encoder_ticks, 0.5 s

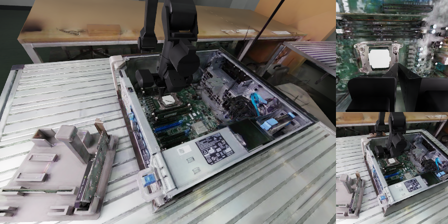R joints 26 106 77 -61 5 -6, 309 130 70, 4 -8 -100, 53 -84 9, 0. Camera 678 157 398, -66 2 -75, -13 98 14
2340,3249,2926,1351,2111,1977,0

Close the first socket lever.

2354,3210,2947,1304,2242,1990,0
